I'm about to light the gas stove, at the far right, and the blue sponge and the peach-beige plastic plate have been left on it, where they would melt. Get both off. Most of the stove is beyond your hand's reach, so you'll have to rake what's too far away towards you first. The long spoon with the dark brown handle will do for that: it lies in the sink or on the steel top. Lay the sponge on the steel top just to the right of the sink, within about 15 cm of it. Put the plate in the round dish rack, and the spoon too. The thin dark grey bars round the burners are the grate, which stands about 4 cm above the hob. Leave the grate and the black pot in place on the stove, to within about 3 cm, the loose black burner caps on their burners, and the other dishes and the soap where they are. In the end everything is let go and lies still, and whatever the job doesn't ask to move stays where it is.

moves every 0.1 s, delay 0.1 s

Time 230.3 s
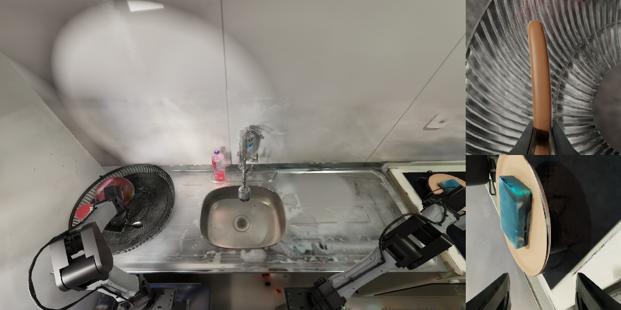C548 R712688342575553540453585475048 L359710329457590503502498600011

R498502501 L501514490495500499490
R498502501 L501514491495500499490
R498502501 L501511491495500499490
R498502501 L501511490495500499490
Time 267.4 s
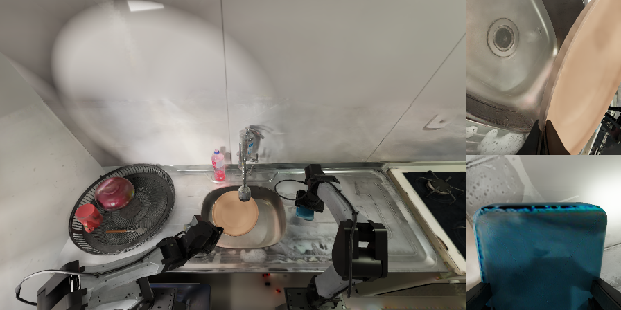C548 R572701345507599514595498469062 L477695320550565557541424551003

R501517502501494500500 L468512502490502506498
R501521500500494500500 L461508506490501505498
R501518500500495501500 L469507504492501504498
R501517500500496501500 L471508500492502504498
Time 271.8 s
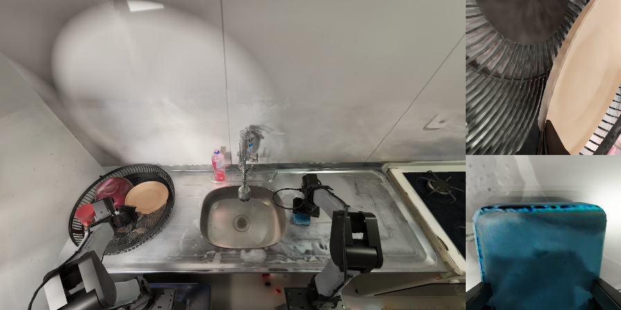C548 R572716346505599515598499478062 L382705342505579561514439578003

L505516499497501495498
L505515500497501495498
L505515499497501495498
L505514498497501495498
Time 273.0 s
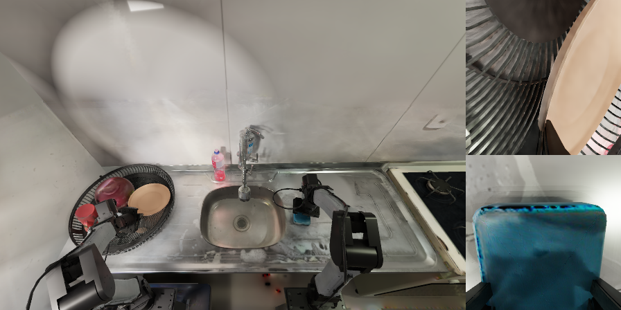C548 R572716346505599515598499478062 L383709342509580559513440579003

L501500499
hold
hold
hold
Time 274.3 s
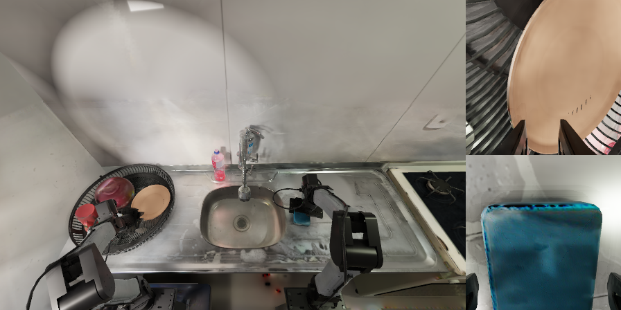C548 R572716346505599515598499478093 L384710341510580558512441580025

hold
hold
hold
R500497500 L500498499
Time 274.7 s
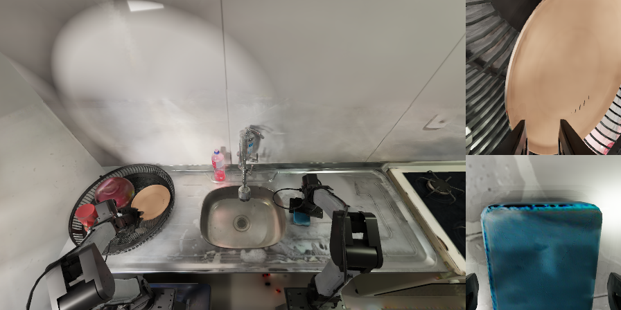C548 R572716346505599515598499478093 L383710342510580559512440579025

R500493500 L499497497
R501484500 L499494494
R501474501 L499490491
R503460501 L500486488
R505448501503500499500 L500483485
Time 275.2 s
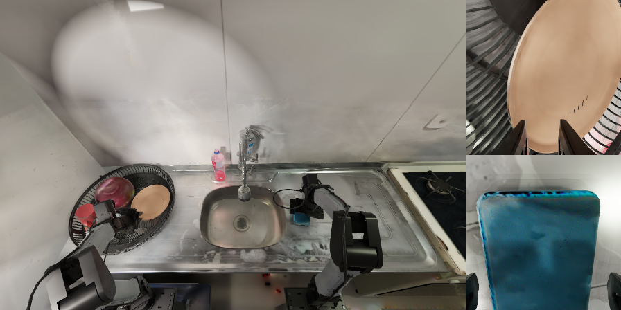C548 R572714344505599512598498478093 L382708340509580560512440579025

R504455499503499499500 L501487488
R506451492 L501479486
R507449485 L502472484
R509445483 L502458480
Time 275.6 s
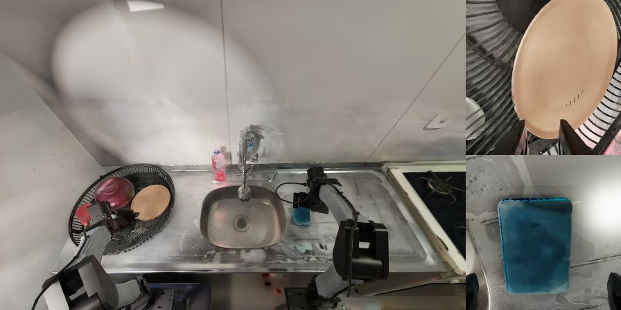C548 R574701344505599515597498478093 L381703337508580560512439579025

R509445484 L502449477
R505460486 L505458478497501497500
R502475488 L508473480495502496500
R499485492 L511487482494502495500
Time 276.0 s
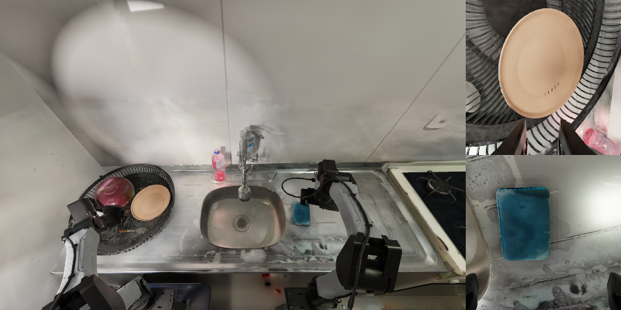C548 R577687341506599515597498477093 L379686334505577563514437576025

R499487496 L510493485494502495500
R500485500 L507491488496501497500
R500485501503499500500 L505490491498501498500
R500487502504499500500 L505489492
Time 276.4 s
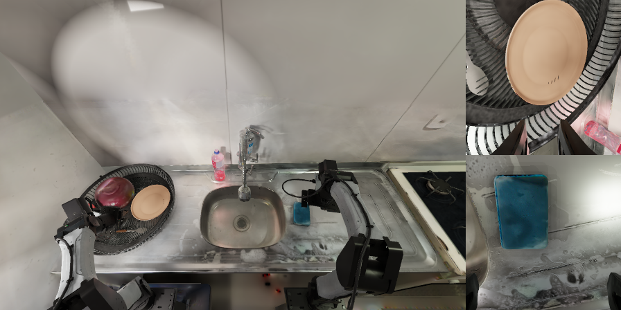C548 R577686338505599512597497478093 L380683330508580560513440579025

R500488503504499500500 L504489493
R500488503504499500500 L504488494
R500488503504499500500 L503489494
R500488504504499500500 L504492495
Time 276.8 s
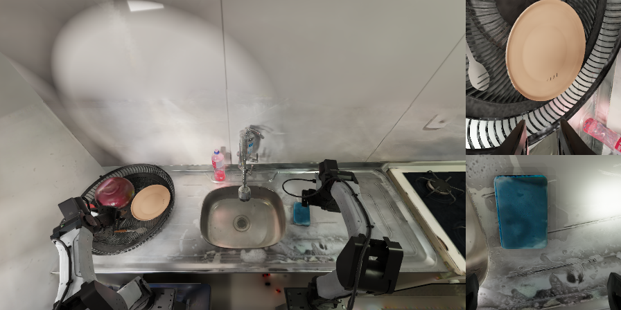C548 R577686338505599512598498478093 L380681329508580559513440579025

R500489504504500500500 L504495496
R500493503 L504497497
R500497501 L504497497
L503496498
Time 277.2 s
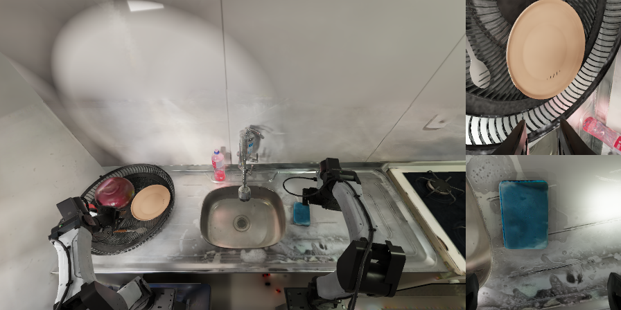C548 R577683339505599515598498478093 L380680329508580559512440579025

L503496498
L503497498
L502498499
hold
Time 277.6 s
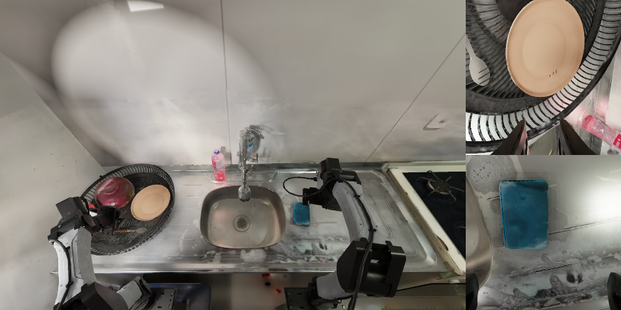C548 R577683339505599515598498478093 L381679328509580559512440579025

hold
hold
hold
hold
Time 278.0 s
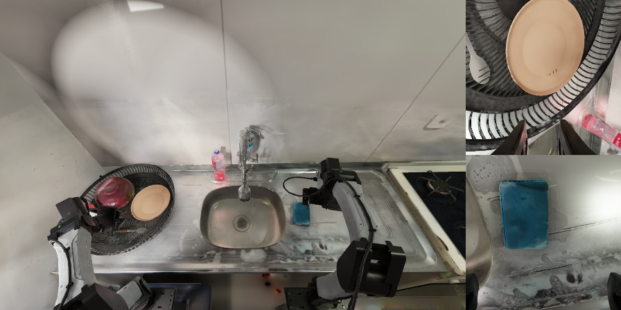C548 R577683339505599515598498478093 L381679328509580559512440579025

hold
hold
hold
hold
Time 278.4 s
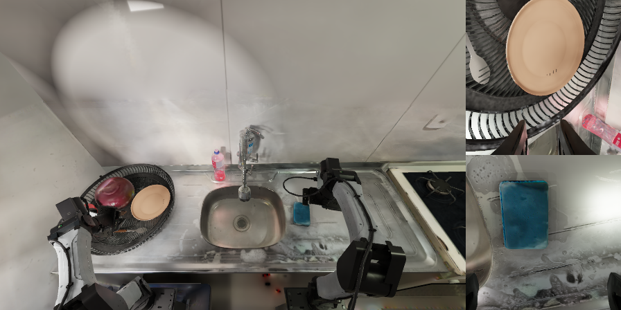C548 R577683339505599515598498478093 L381679328509580559512440579025

hold
hold
hold
hold
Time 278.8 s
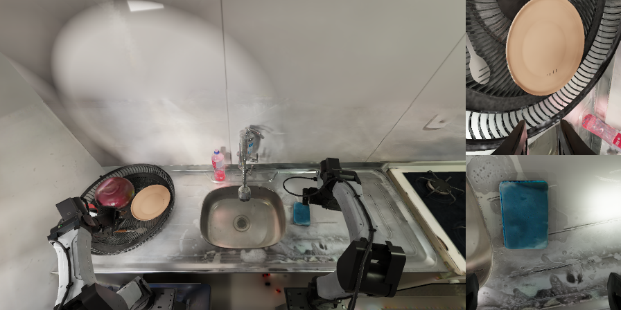C548 R577683339505599515598498478093 L381679328509580559512440579025

hold
hold
hold
hold
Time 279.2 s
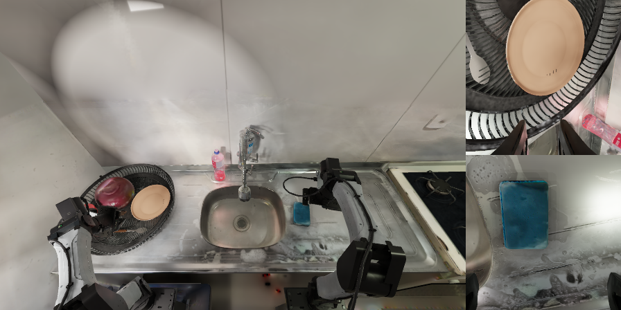C548 R577683339505599515598498478093 L381679328509580559512440579025

done
